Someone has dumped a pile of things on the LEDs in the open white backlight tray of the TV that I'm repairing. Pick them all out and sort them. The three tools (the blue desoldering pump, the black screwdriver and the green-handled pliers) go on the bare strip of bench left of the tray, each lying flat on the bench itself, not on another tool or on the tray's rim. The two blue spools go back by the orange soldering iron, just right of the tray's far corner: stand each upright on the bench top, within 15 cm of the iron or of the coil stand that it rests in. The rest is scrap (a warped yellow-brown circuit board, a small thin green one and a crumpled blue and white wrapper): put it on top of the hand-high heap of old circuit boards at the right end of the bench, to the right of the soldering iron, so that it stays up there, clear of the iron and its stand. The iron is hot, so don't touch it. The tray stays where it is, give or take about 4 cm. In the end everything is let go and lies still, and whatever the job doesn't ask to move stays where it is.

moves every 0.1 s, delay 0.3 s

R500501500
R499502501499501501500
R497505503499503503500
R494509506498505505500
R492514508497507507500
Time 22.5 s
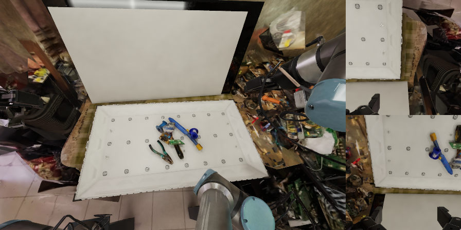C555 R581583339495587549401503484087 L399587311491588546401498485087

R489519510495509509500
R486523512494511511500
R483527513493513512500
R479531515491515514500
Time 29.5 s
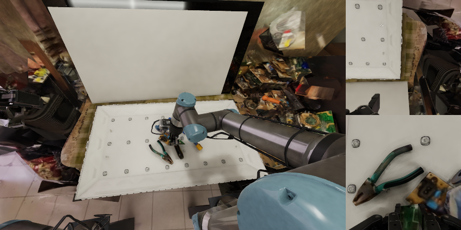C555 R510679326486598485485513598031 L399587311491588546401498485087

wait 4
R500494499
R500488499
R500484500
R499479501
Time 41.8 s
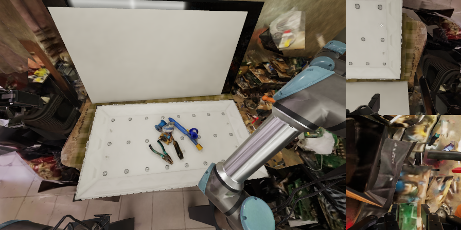C555 R683647396500600500403500478041 L399587311491588546401498485087

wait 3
R501493500
R501487500
R501481500
R501476500
R501474500
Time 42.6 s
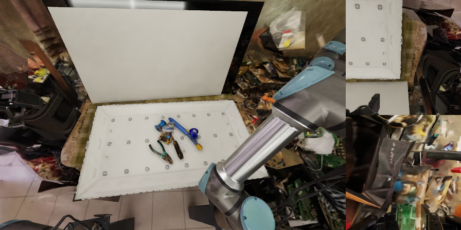C555 R683648396499600500402499478041 L399587311491588546401498485087

R501472500
R501472499
R501472499
R501471499
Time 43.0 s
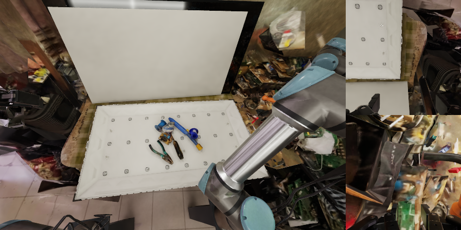C555 R683644396499600500402499478041 L399587311491588546401498485087

R501471499
R502472499
R501472497
R501473496
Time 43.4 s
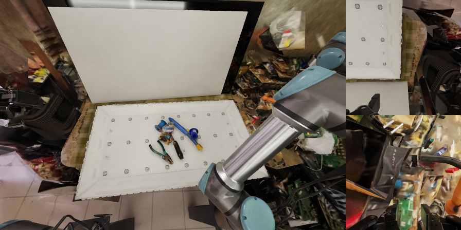C555 R683638396499600500402499478041 L399587311491588546401498485087

R501473494
R501473493
R501472493
R501472493
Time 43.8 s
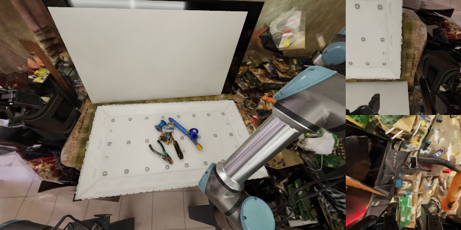C555 R683632395499600500402499478041 L399587311491588546401498485087

R501474493
R501474493500499499504
R501474493
R501474492
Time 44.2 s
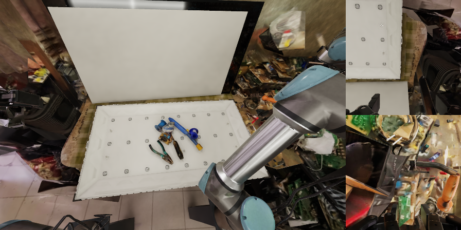C555 R683626394499600500402499478041 L399587311491588546401498485087

R501478494
R501484495
R501489497
R501493498
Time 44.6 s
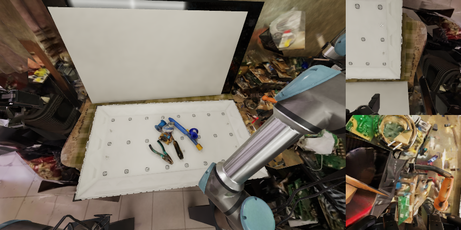C555 R683621392499600499403499477045 L399587311491588546401498485087

R501495499
R501496499
R501496500
R501497500
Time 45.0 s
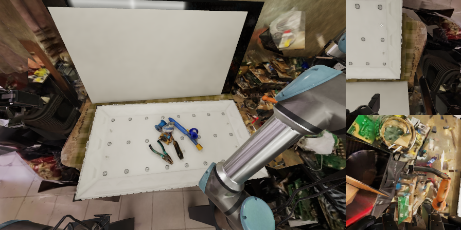C555 R683618391499600499403499477046 L399587311491588546401498485087

hold
hold
hold
hold
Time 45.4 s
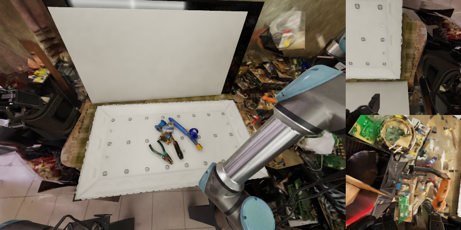C555 R683617391500600500403500477046 L399587311491588546401498485087

hold
R498502501
R493503503500502500500
R484505507499503500500
R473508513499505500500
R461511518498506500500
R449514522498508500500
R438516525497509500500
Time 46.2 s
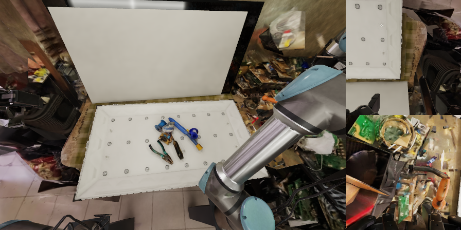C555 R682618392500600500402500478046 L399587311491588546401498485087

R427519527497511499500
R416521528497513499500
R406524528496514498500
R397526526496516497500
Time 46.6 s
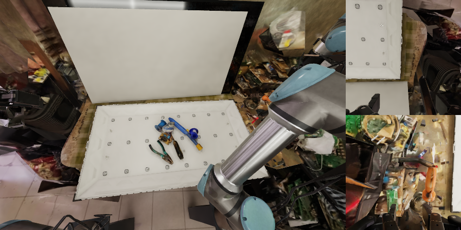C555 R671620396500600498401500484046 L399587311491588546401498485087

R389528523496517497500
R382529519496518496500
R376531514496518495500
R403524508497514496500
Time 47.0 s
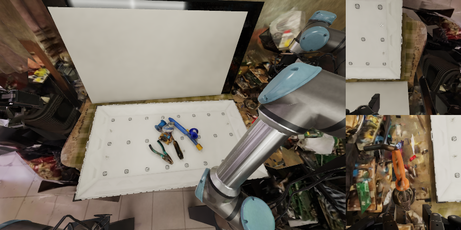C555 R649626403501600495400501496046 L399587311491588546401498485087

R400525503497514495500
R396526498497515495500
R384529492498517494500
R375531486498519493500
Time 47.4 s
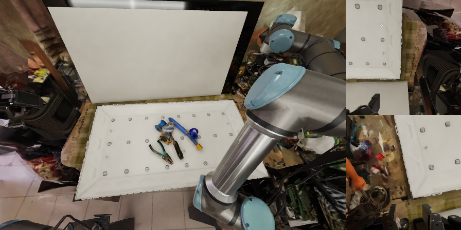C555 R622632407504600491401505510046 L399587311491588546401498485087

R402524486499515494500
R401525480499516493500
R399526474500516492500
R391528466500517491500
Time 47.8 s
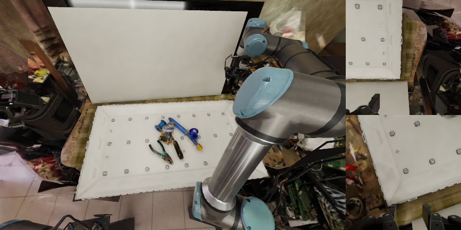C555 R596639405507599489403510523046 L399587311491588546401498485087

R386530459501518491500
R387531452502519490500
R391531446503519490500
R397530442503518490500
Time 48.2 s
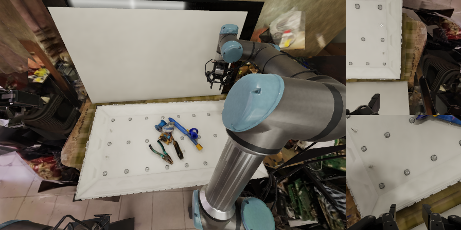C555 R571645400512598487408516536046 L399587311491588546401498485087

R404529439504518490500
R411527438505517491500
R420525437505516491500
R428524438506514492500
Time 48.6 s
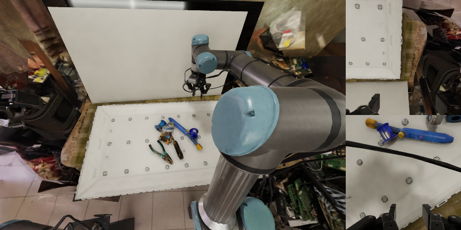C555 R545652388518598487417522551046 L399587311491588546401498485087

R437522440506513492500
R445520444505512493500
R453518448505511494500
R461515454505509495500
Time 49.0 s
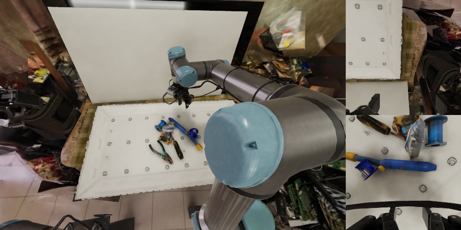C555 R525658373523597488426526562046 L399587311491588546401498485087

R468513461504508495500
R476510469503506496500
R483507477502504497500
R489505485502503498500
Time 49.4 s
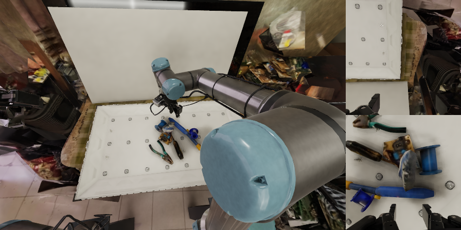C555 R513662360527596490434526570046 L399587311491588546401498485087

R494503491
R497502494
R498502496
R499501497
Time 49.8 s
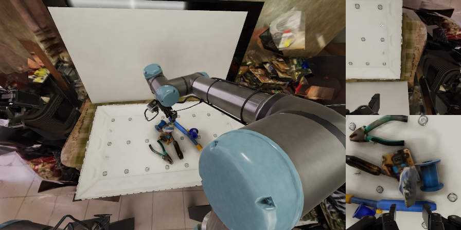C555 R509664354530595491437526573046 L399587311491588546401498485087

R499501498
hold
hold
hold
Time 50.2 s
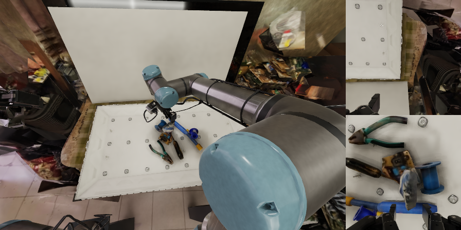C555 R508664353530595492438526574046 L399587311491588546401498485087

hold
R502506499500500500493
R503512498500500500493
R503514497500500500493
R503518496
R504520496
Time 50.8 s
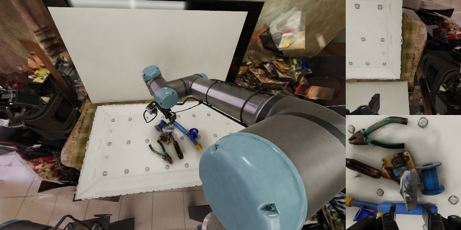C555 R508665353530595492438526574046 L399587311491588546401498485087

R504519496
R504520496
R504520496
R504520496
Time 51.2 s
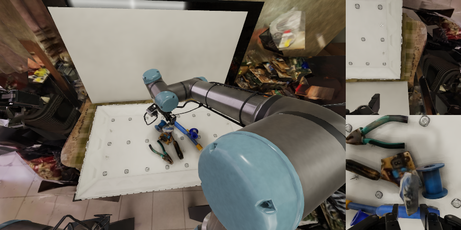C555 R509668352530595492438526574038 L399587311491588546401498485087

R505520496
R504516497
R503511498
R502507499499500500461
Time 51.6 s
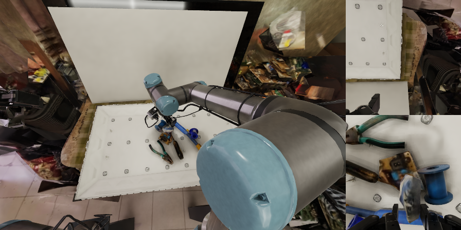C555 R509673351530595492438526574038 L399587311491588546401498485087

R502504500499500500461
R501503500499500500461
R501502500
R501501500500500500471
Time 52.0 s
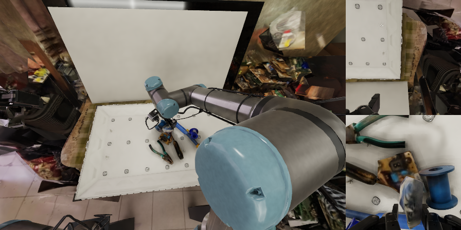C555 R510675350530595492438526574038 L399587311491588546401498485087

R500501500500500500484
R500500500500500500484
R500500500500500500484
hold
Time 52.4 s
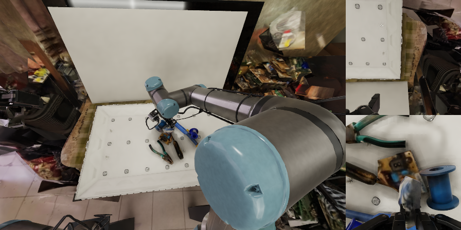C555 R510676350530595491438526574016 L399587311491588546401498485087

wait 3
R500494500
R500488500
R500483500
R499478502
R499476502
R499475501
R499474501
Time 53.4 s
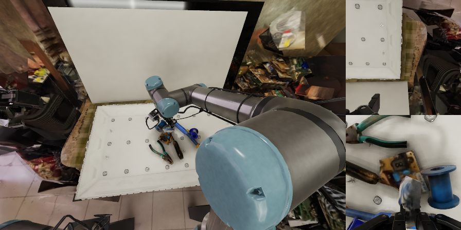C555 R511674350530595491438527574016 L399587311491588546401498485087

R499477501
R499476501
R499476501
R499475501
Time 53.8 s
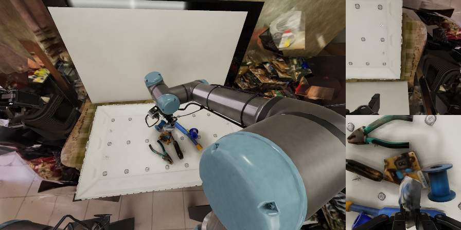C555 R510669350530595491438527574016 L399587311491588546401498485087

R500476501
R500482501499496501490
R500487501498492501490
R499492501497488502490
